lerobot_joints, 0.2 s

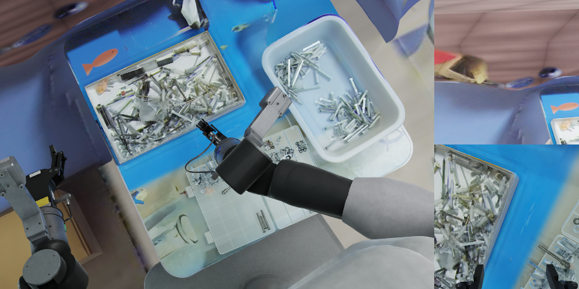R joints 0 8 -38 -78 96 -26 -55, 348 -84 85, 37 -3 -93, -91 -23 -35, 70. L joints 9 15 9 -85 -13 17 -2, 479 230 195, 82 -12 -56, -15 -99 0, 70. Camera 164 38 1228, 15 -10 -98, -54 -84 0
{"right_j1.pos": -0.2, "right_j2.pos": 8.1, "right_j3.pos": -37.9, "right_j4.pos": -77.8, "right_j5.pos": 95.7, "right_j6.pos": -26.1, "right_j7.pos": -54.8, "right_grip.pos": 100, "left_j1.pos": 9.0, "left_j2.pos": 14.6, "left_j3.pos": 9.3, "left_j4.pos": -84.5, "left_j5.pos": -12.6, "left_j6.pos": 17.2, "left_j7.pos": -1.9, "left_grip.pos": 100}

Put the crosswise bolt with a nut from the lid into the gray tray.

{"right_j1.pos": 3.3, "right_j2.pos": 7.2, "right_j3.pos": -42.3, "right_j4.pos": -75.1, "right_j5.pos": 103.0, "right_j6.pos": -30.5, "right_j7.pos": -62.5, "right_grip.pos": 100, "left_j1.pos": 9.0, "left_j2.pos": 14.6, "left_j3.pos": 9.3, "left_j4.pos": -84.5, "left_j5.pos": -12.6, "left_j6.pos": 17.2, "left_j7.pos": -1.9, "left_grip.pos": 100}
